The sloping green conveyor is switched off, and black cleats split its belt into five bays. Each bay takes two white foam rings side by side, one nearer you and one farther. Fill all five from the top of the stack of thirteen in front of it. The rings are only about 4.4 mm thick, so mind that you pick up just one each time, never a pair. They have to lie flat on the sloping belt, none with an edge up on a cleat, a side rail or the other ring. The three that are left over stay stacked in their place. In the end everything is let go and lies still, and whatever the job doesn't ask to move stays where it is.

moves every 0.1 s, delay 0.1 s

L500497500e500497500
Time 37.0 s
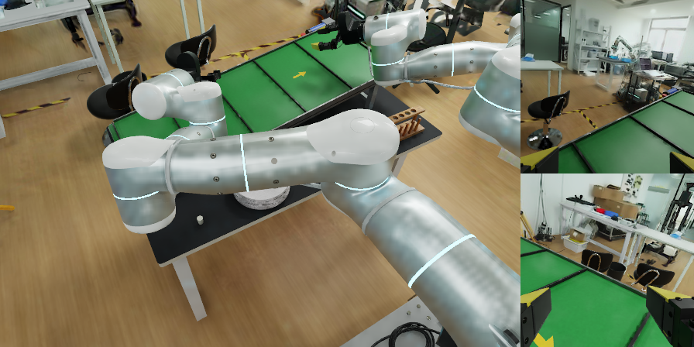C549 R555670574414534538534483592085e696628485 L455668516526534590596485478084e447619350

L502491502499503501500e500489501
L505481504498506503500e501477502
L503474504497508505500e502466503
L507471503494510506500e505457505
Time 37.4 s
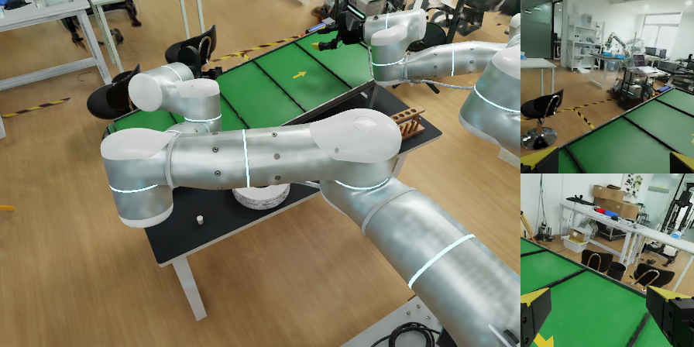C549 R555670574414534538534483592085e696628485 L458664517531537587595486472084e448613351

L510472501490511507500e508450507
L511477498487511509500e512445510
L511484493483510511500e516443512
L511493486478509512500e520442515
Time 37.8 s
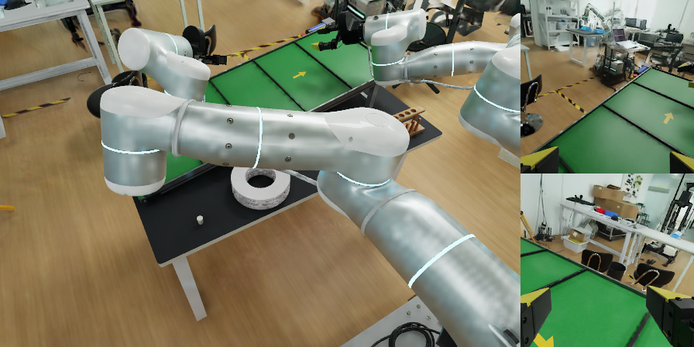C549 R555670574414534538534483592085e696628485 L464656516541551576591487460084e450595353

L504499480475507514500e525442517
L495502476473503516500e528445519
L488503472473499517500e531449520
L481501470474497517500e532454521
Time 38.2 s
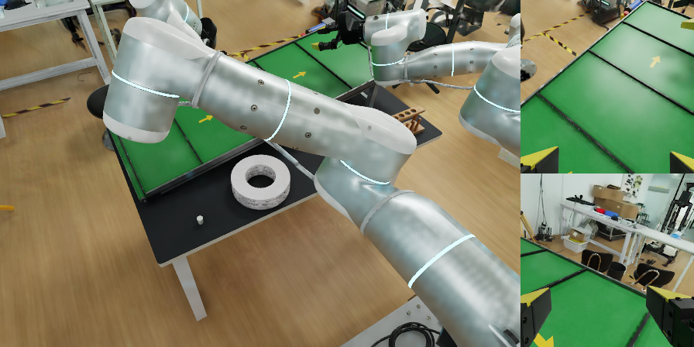C549 R555670574414534538534483592085e696628485 L468658505532585541589487457084e462570360

L477499468475495517500e531461520
L475495471479493517500e529468518
L478492477483494515500e525475516
L483492482488495511500e519483512
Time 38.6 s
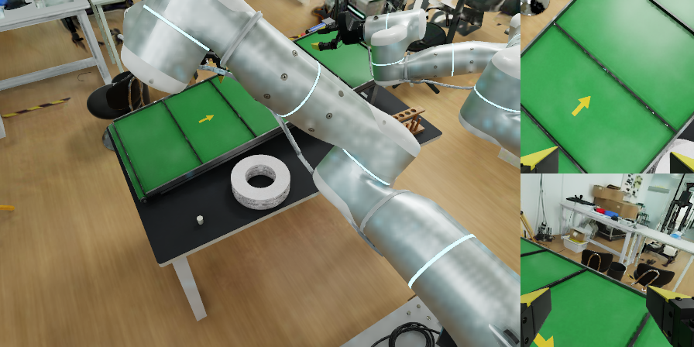C549 R555670574414534538534483592085e696628485 L459659490508599509595495468084e474554368

L488493492494497507500e511490507
L495497497498499503500e504496503
L498499500
hold
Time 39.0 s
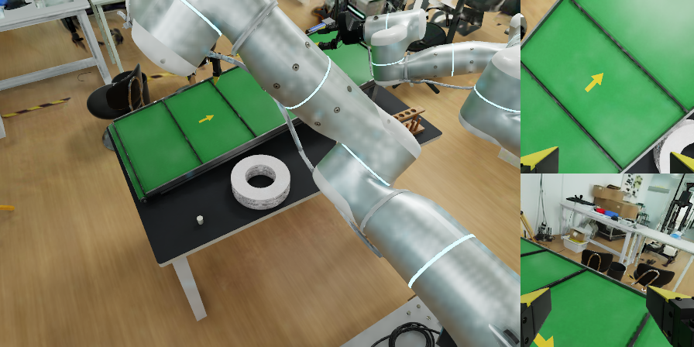C549 R555670574414534538534483592085e696628485 L456657487500600501596500472084e478550370

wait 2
L502503494499500500500e498502496
L509513479498499499500e490508483
L521527459496499497500e480517466
L533540441495501496500e473527451
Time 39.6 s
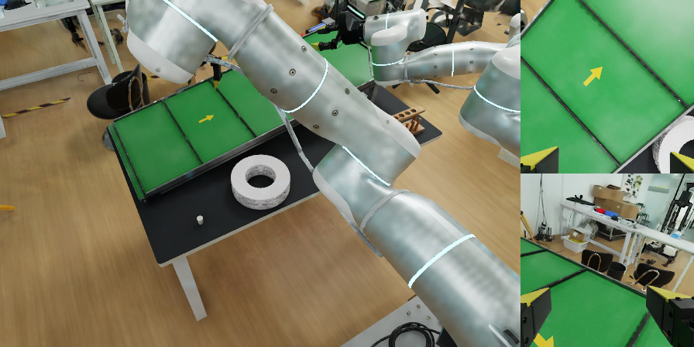C549 R555670574414534538534483592085e696628485 L457661481500600499596500474084e475553365

L544547432496502497500e470538440
L553549427497502497500e470549433
L561548429499502497500e474558432
L562543438502502499500e481562436
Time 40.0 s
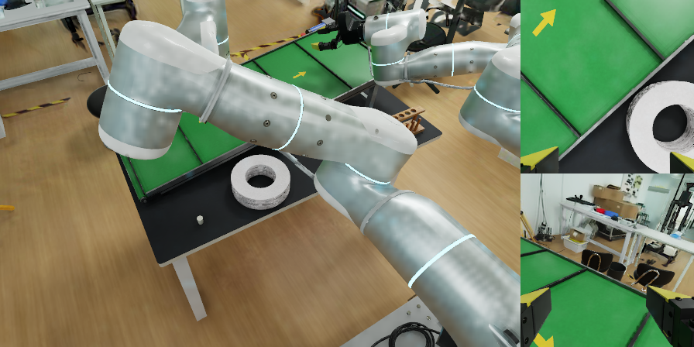C549 R555670574414534538534483592085e696628485 L472680455501600494596497474084e464570343

L561536447503503500500e488562443
L556528458504502500500e494556453
L545518472505501499500e499545464
L529509483503501499500e501528477
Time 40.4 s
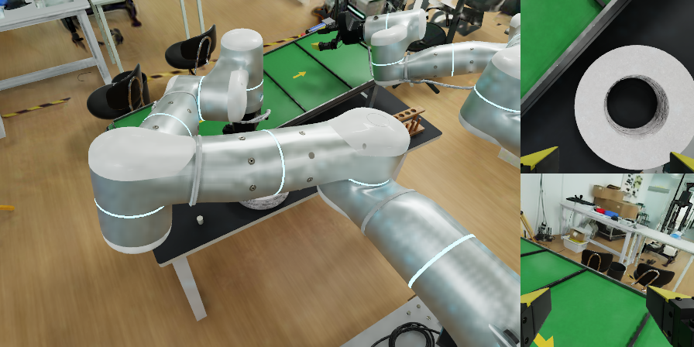C549 R555670574414534538534483592085e696628485 L492694436499600498596500473084e458592323

L513503492e501511490
L504500498
hold
hold
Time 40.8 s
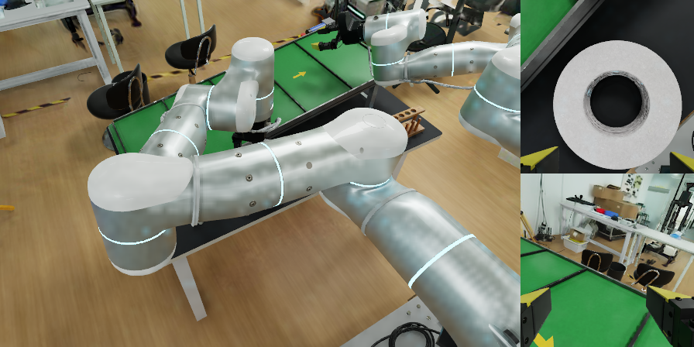C549 R555670574414534538534483592085e696628485 L497696433500600500596500473084e457600320

hold
L513518502e492514510
L541553507e477541538
L570576510e470561563
L569563506498505498500e477552561
L539529501499505498500e490524534
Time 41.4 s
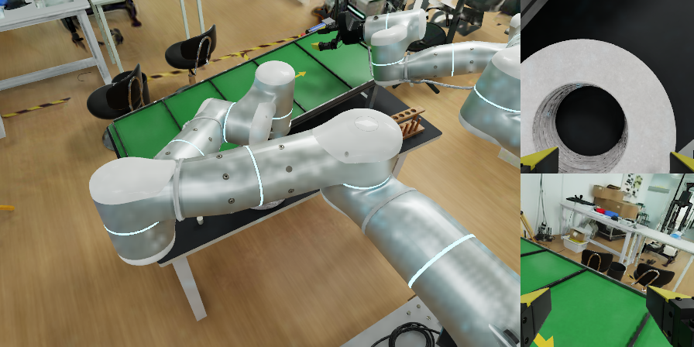C549 R555670574414534538534483592085e696628485 L512715437499600501597502475084e451613331

L511508500
L500502500
hold
hold
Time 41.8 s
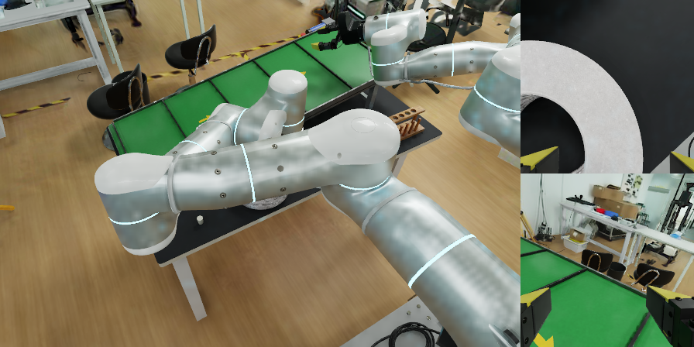C549 R555670574414534538534483592085e696628485 L519720437500600501596500472084e449618338

hold
L499502500499500500475
L499504500499500500475
L500504499500500500487
L500504499
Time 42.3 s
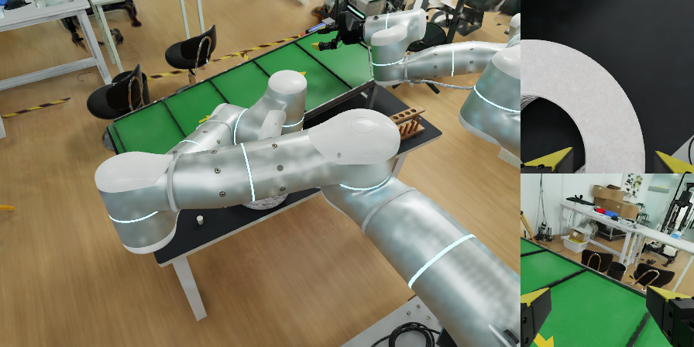C549 R555670574414534538534483592085e696628485 L518721437500600500596500472060e449618339

L501504499
L501503500
hold
L500500500500500500482
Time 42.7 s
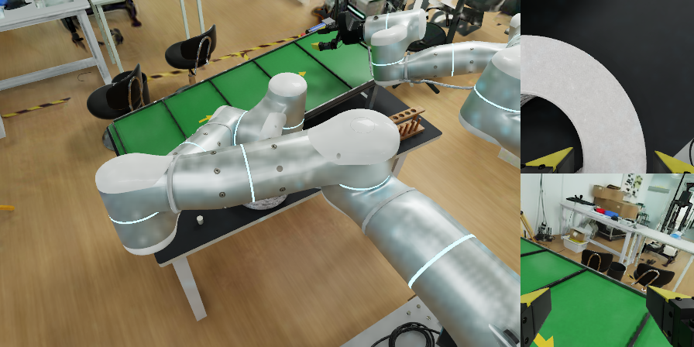C549 R555670574414534538534483592085e696628485 L519722437500600500596500472060e449619339

L500500500500500500482
L500500500500500500491
L500500500500500500493
L500500500500500500493
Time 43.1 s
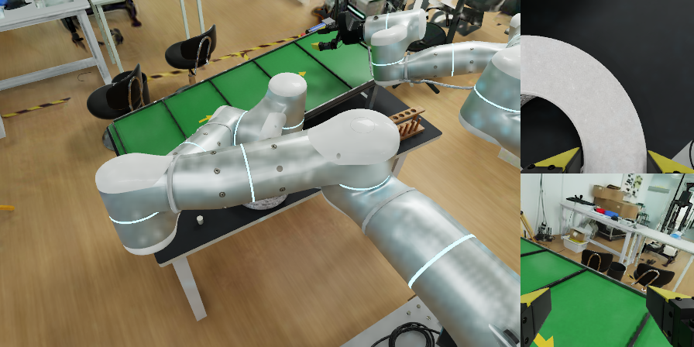C549 R555670574414534538534483592085e696628485 L518722437500600500596500472049e449617338

L500500500500500500493
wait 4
L499481501e501486498
L499446501e504459493
L500436502e507451492
L499462505502501502490e505473495
L499489502
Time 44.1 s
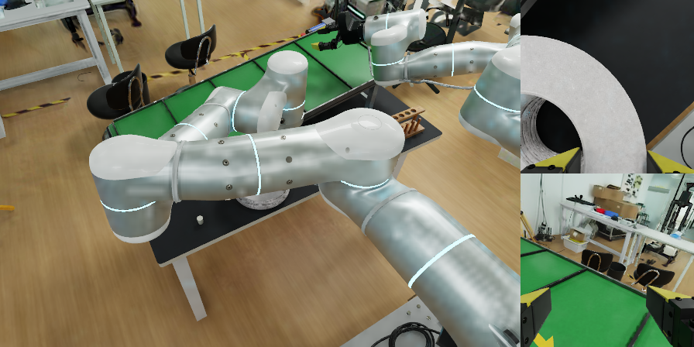C549 R555670574414534538534483592085e696628485 L519706437500600500596500473049e450607337

L500498500500500500504
hold
L500499499500500500490
hold
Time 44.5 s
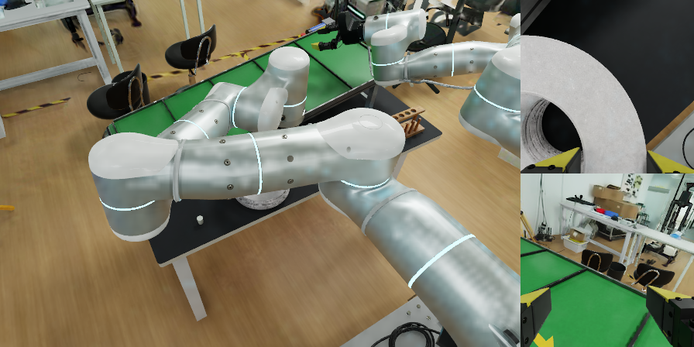C549 R555670574414534538534483592085e696628485 L519704437500600500596500473049e450605337

L500500500500500500504
hold
L500500500500500500490
L494500504e500502499
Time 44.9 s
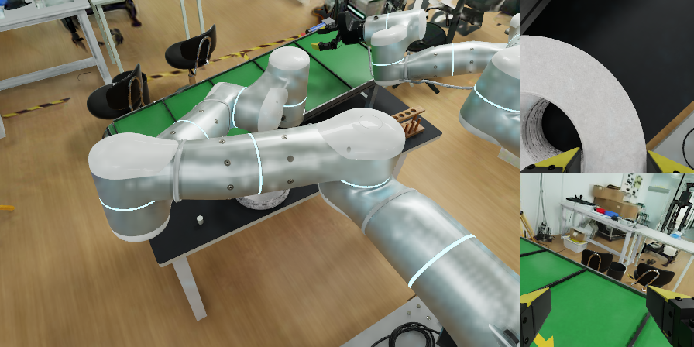C549 R555670574414534538534483592085e696628485 L519704437500600500596500473049e450606336

L477501516501500499504e500505497
L453503531e499510496
L427505540501497498490e499514495
L407507542501496497490e499517494
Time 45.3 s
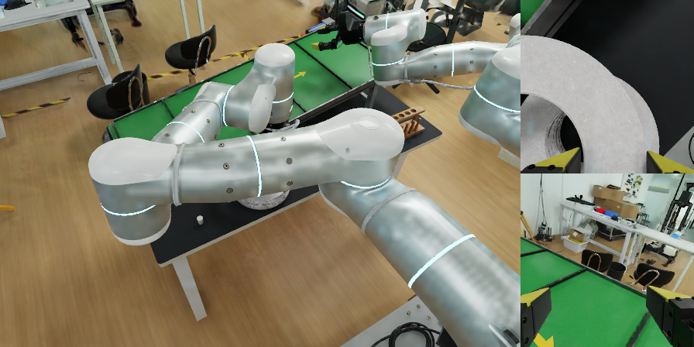C549 R555670574414534538534483592085e696628485 L508705444501600501595499469049e450608336

L391509538502495497504e500519493
L384512528502495497500e500520493
L384514516502494496490e500520493
L392515504501494496490e501519495
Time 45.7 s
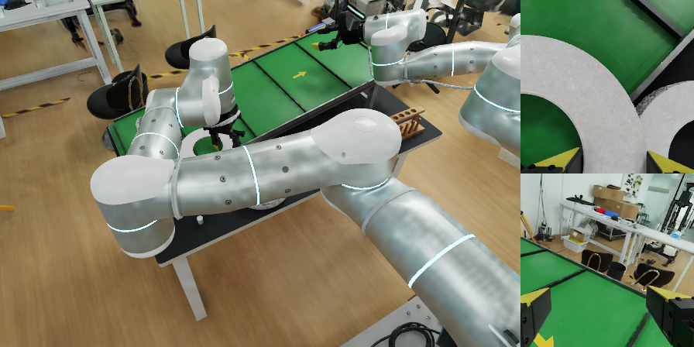C549 R555670574414534538534483592085e696628485 L468708458507600504595495468049e450616334

L405516495501494497504e501517495
L427514492501495498500e501513496
L454509492501496499490e501508498
L480504496e500503499
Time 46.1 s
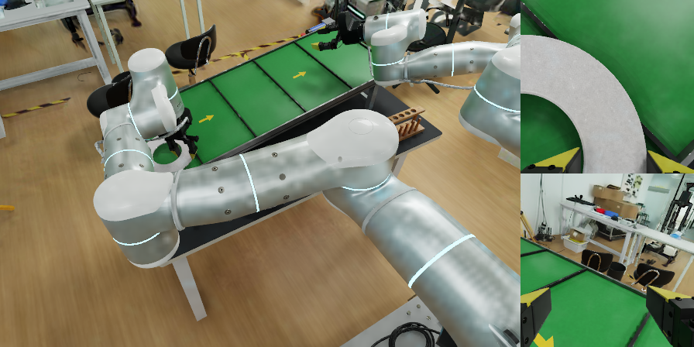C549 R555670574414534538534483592085e696628485 L436713457510599506596492472049e450621332

L495502499500499500504
hold
L500501500500500500490
L500501501
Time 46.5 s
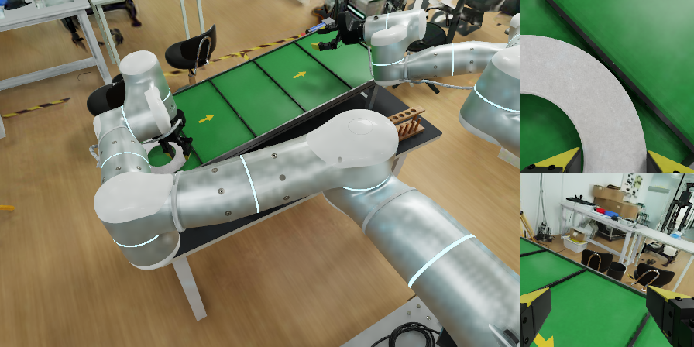C549 R555670574414534538534483592085e696628485 L433713456510599506596492473049e450622332

L501505500500500500504
L501509500
L501511499500500500490
L501510500
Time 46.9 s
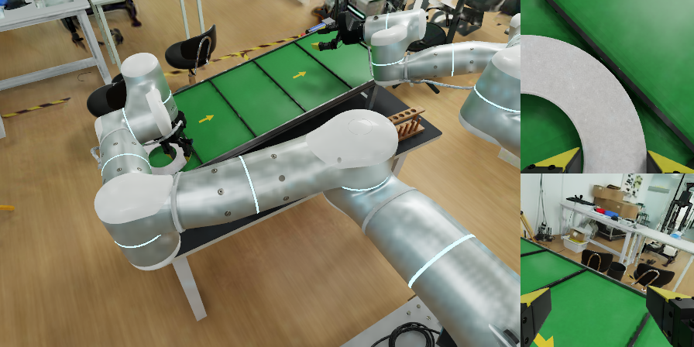C549 R555670574414534538534483592085e696628485 L433715456510599507596492473049e450623332

L501509500499500500504
L500507500
L500505500500500500490
L500505500
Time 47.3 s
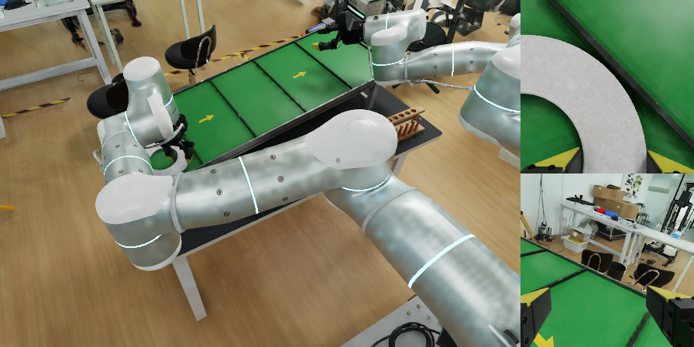C549 R555670574414534538534483592085e696628485 L433718456510599506596492473049e450624332

L500503499500500500514
L499502499500500500511
L499501499500500500506
hold
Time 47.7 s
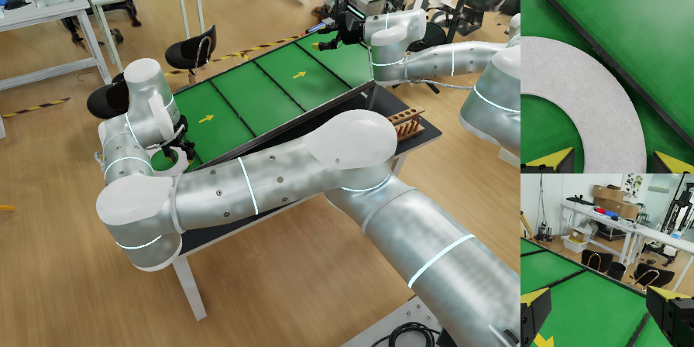C549 R555670574414534538534483592085e696628485 L434719457511599506596491473059e450625332

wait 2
L498495499
L498489499
L498485499
L498483500
L500490500
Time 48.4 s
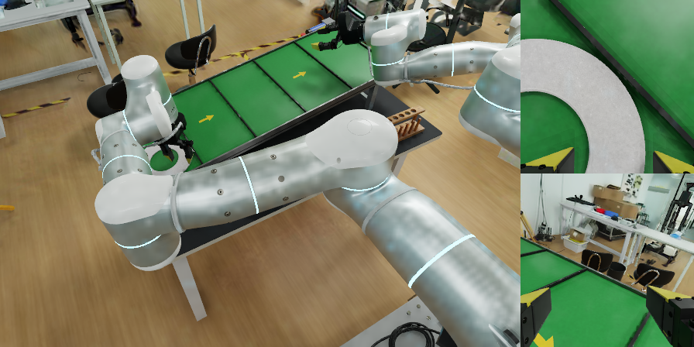C549 R555670574414534538534483592085e696628485 L433716456511599506596491473059e450623332

L500495501
L501498500
hold
hold
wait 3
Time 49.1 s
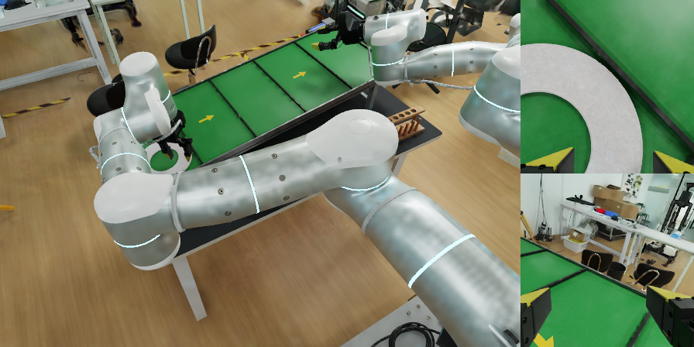C549 R555670574414534538534483592085e696628485 L433714456511599506596491473059e450622331

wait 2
L505498500e500498499
L518493498500500501500e501493496
L537486496499500502500e503486491
L555481492499502503500e504480488
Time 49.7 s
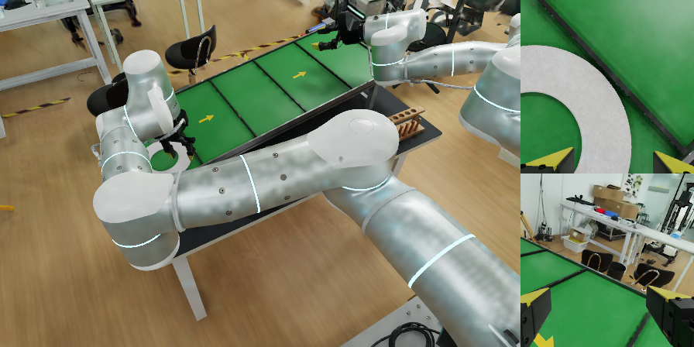C549 R555670574414534538534483592085e696628485 L437712455510599506596492475059e451620330

L570478487499503504500e506476485
L580478480499503504500e508473483
L586480474499503503500e510472483
L586483468498503503500e511472483
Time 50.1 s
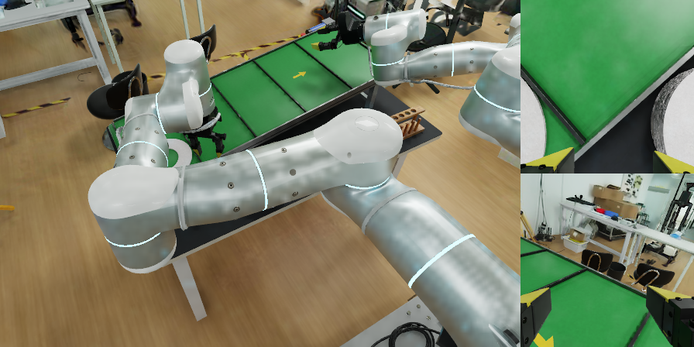C549 R555670574414534538534483592085e696628485 L463703449505600504597496475059e453610325

L581486464498504503500e511474485
L570489465498504503500e510478486
L554493470499503502500e509483489
L533496481e506490493
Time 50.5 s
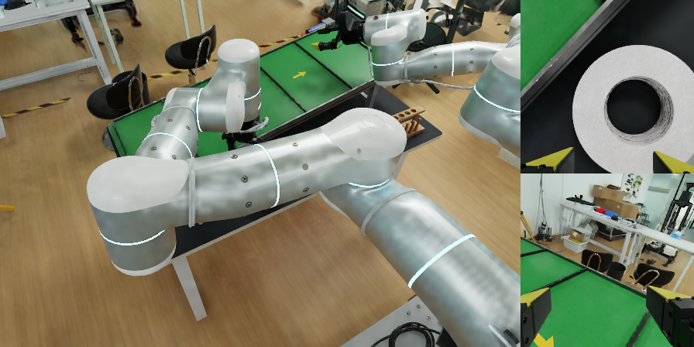C549 R555670574414534538534483592085e696628485 L492698436501600501596500473059e457601320

L514498492e503496496
L503500498
hold
hold
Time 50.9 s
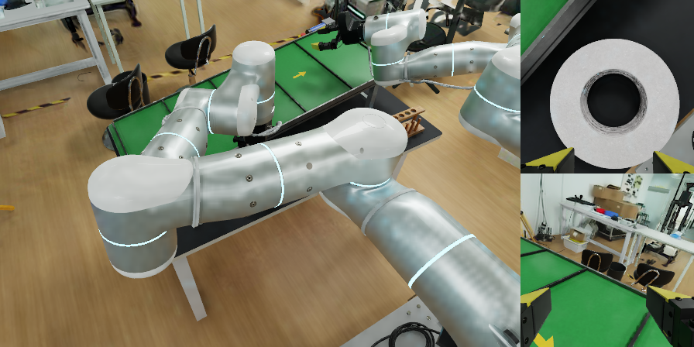C549 R555670574414534538534483592085e696628485 L498698432500600500596500472059e458600319

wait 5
L512517502499499500500e491512513
L539552508e476540541
L568574512e469562565
L568561508499505498500e477553561
L538528503499505498500e490524534
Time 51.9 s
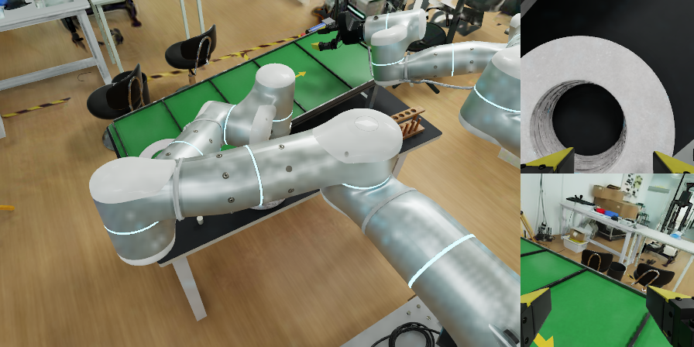C549 R555670574414534538534483592085e696628485 L513717436499600501597502475059e451613331

L510507500
L499501501
hold
hold
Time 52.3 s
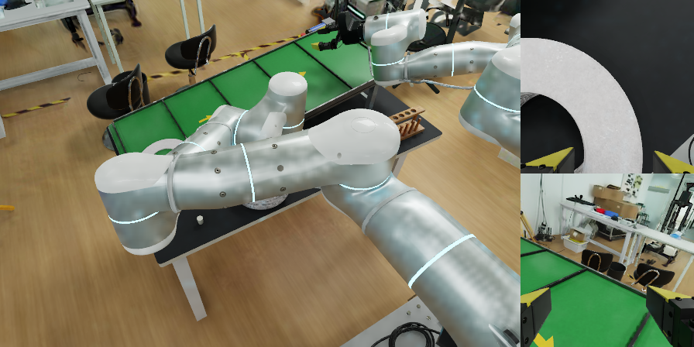C549 R555670574414534538534483592085e696628485 L519721436500600500596500473059e449618338

hold
L500502501
L500503501
L500504501
L500504501
L500504501
L500503500
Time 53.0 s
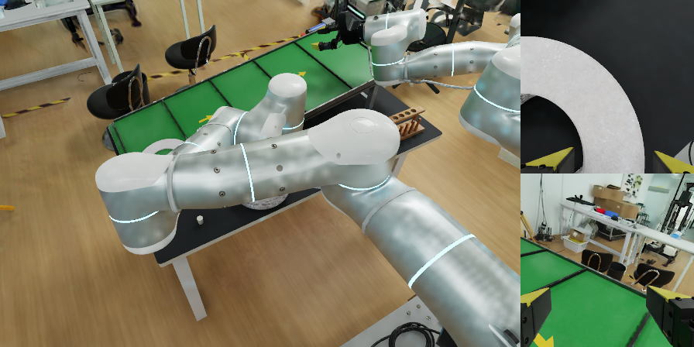C549 R555670574414534538534483592085e696628485 L519723437500600500596500472059e449619339

hold
L500500500500500500483
L500500501500500500483
L500500501500500500491
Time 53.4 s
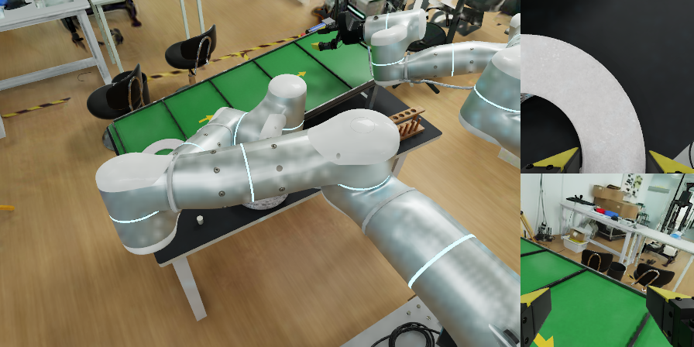C549 R555670574414534538534483592085e696628485 L519723436500600500596500472050e449619339

L500500501500500500493
L500500500500500500493
L500500500500500500493
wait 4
L498480501e501485497
L498443501e505458491
L499432502e507451490
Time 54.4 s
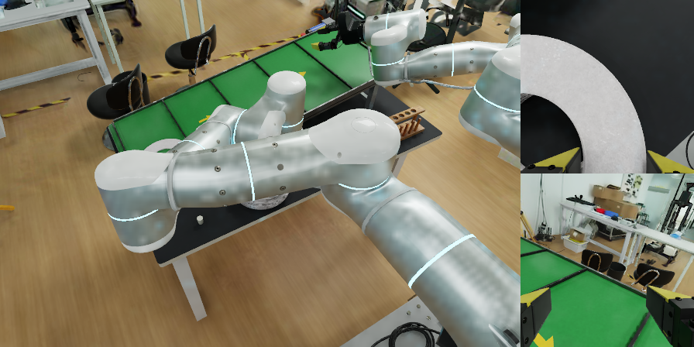C549 R555670574414534538534483592085e696628485 L519718436501600498596499473049e449616339

L500460505503501502490e505473493
L500488502
L500499499500500500504
hold
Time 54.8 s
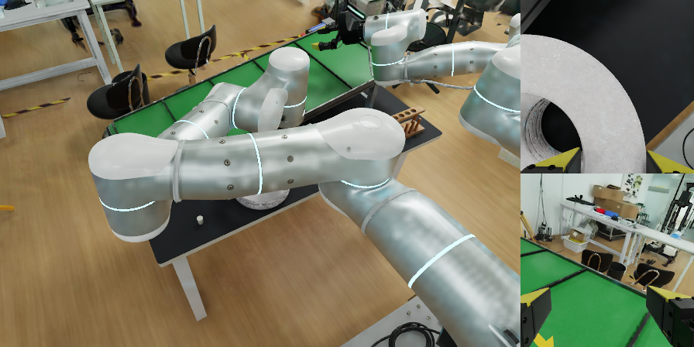C549 R555670574414534538534483592085e696628485 L519704437500600500596500472049e451605336

hold
hold
L498500502e500500501
L489501511e499502504
L476502523e497505509
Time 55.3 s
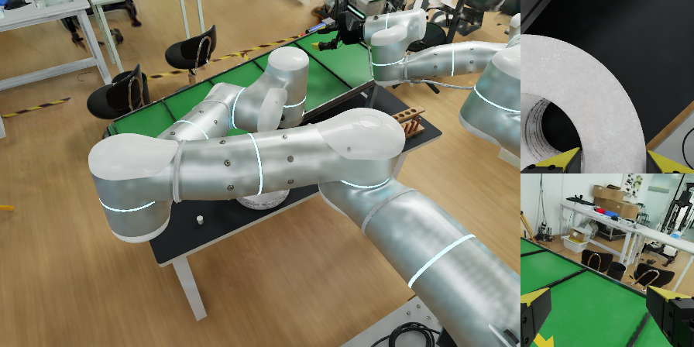C549 R555670574414534538534483592085e696628485 L518704437500600500596500472049e450606337

L463503536501499501500e496508513
L452504546e495511518
L442504553e494513522
L433504558502498500500e495514525
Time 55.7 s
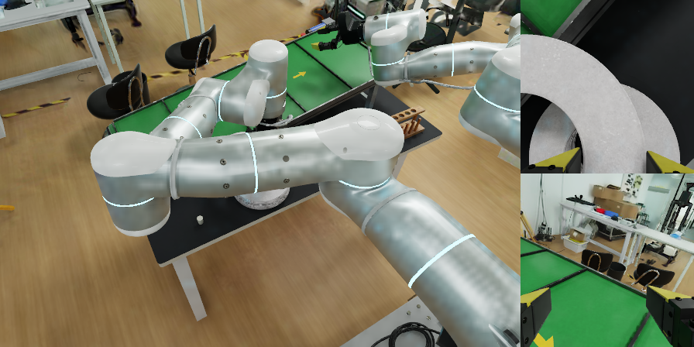C549 R555670574414534538534483592085e696628485 L503706451499600500596501471049e449609342

L426503561e495515527
L421503560501497500500e496516530
L418503558501497499500e497517533
L417503554502497499500e498517533
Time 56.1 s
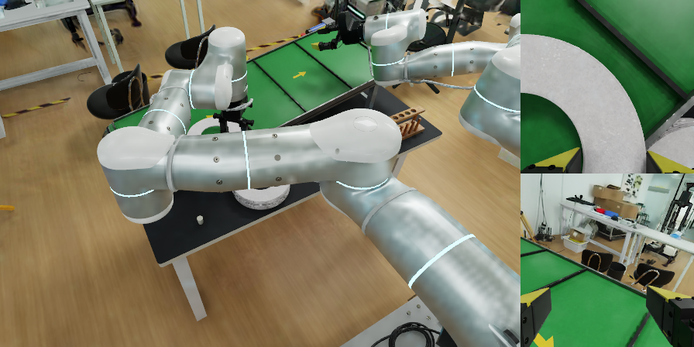C549 R555670574414534538534483592085e696628485 L475707473500600502595501470049e447615352

L416504548501496499500e499516533
L419504542501496498500e501515535
L422504537501497497500e502514534
L427505529501497497500e503513533
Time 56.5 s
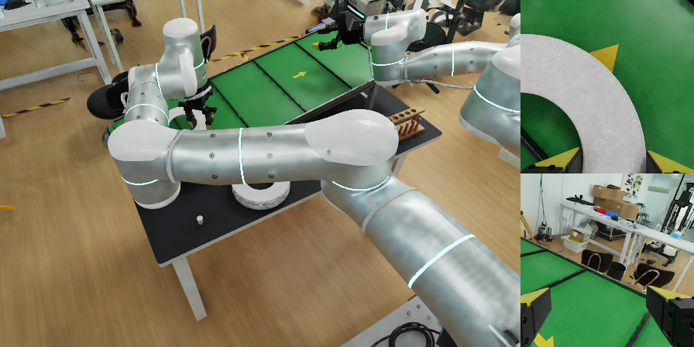C549 R555670574414534538534483592085e696628485 L444709491503600503595498470049e447622365

L434505524501496497500e504512531
L442505518501497497500e504510528
L450505513501497497500e505508525
L459505508501497497500e504507521
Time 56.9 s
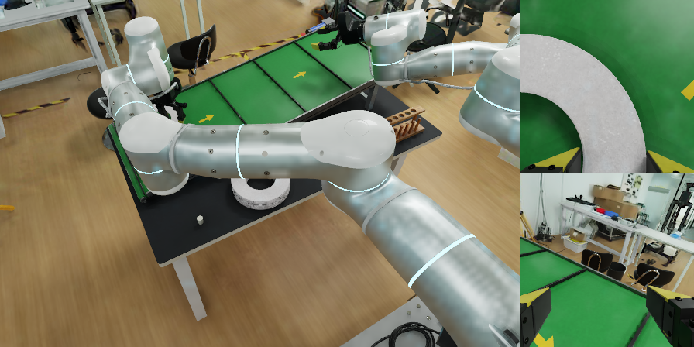C549 R555670574414534538534483592085e696628485 L420712498507600505596495471049e448626376

L468505506501498497500e504506517
L478504504501498498500e503504513
L487502503e502502508
L495500503e501500504
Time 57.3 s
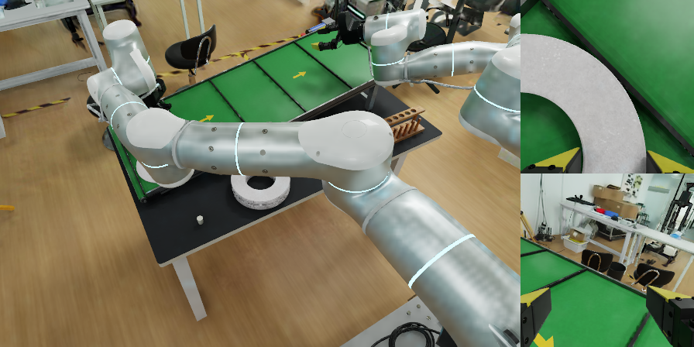C549 R555670574414534538534483592085e696628485 L408714500510599506596492473049e450628381

L499499503
L501499502
hold
hold
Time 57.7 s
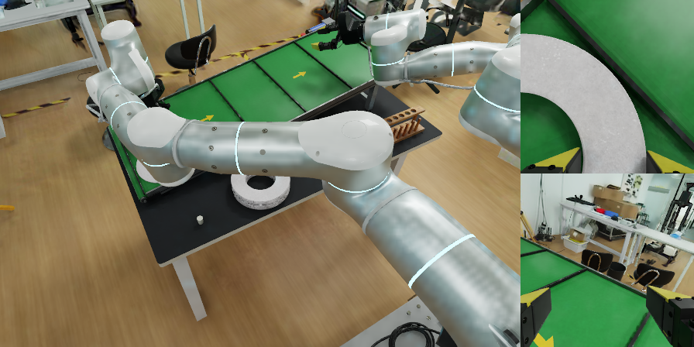C549 R555670574414534538534483592085e696628485 L408714500510599506596492473049e450629382

L500504501
L501508501
L501511500
L501511500
L501510500
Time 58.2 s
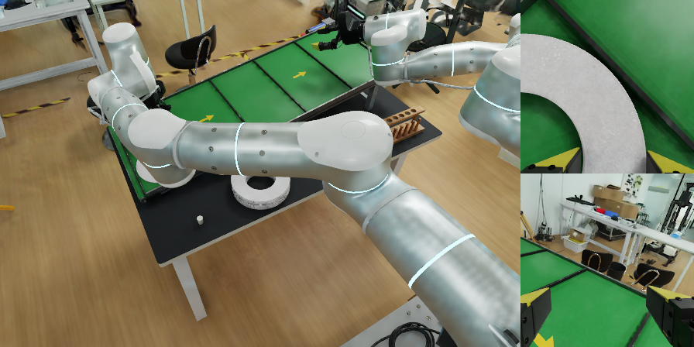C549 R555670574414534538534483592085e696628485 L408716501510599506596492473049e450630383

L501508500
L500506500
L500505500
L500503500500500500514
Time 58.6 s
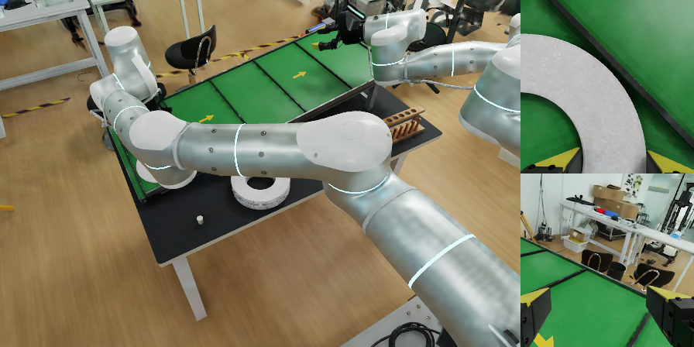C549 R555670574414534538534483592085e696628485 L408719501510599506596492473049e450631383

L500502499500500500510
L499501500500500500505
hold
hold
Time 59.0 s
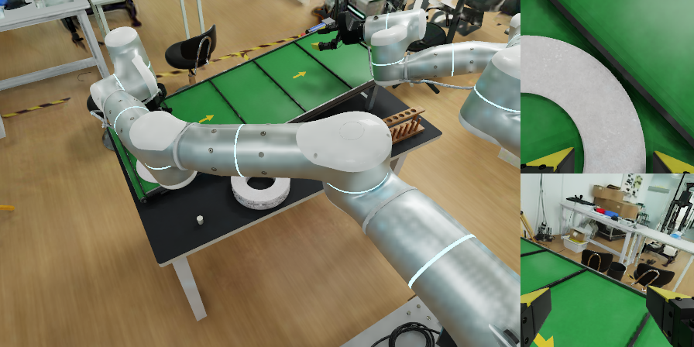C549 R555670574414534538534483592085e696628485 L408719501510599506596492473059e450631383

hold
L500495499
L499490499
L498485499
L498485499
L499490499
L500496499
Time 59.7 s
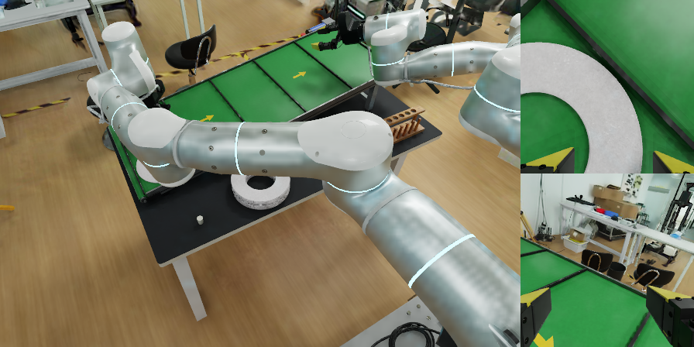C549 R555670574414534538534483592085e696628485 L408714501510599506596492473059e450629383

hold
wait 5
L501499500e500499500
L505498497e499498495
L510497493499500501500e497497488
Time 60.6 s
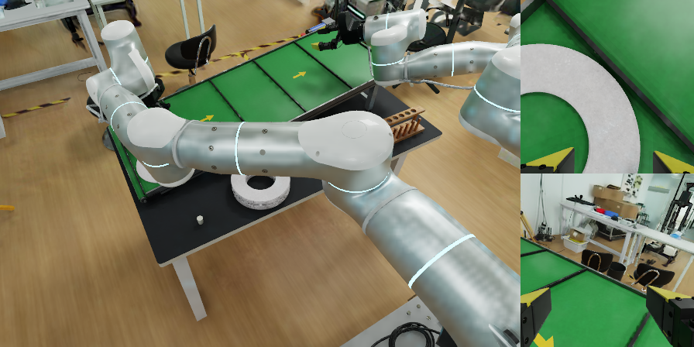C549 R555670574414534538534483592085e696628485 L408713500511599506596492473059e450628381

L516496488499501502500e496496481
L524495484499501502500e495494474
L530493480500501503500e494493468
L536493475500502503500e495491463
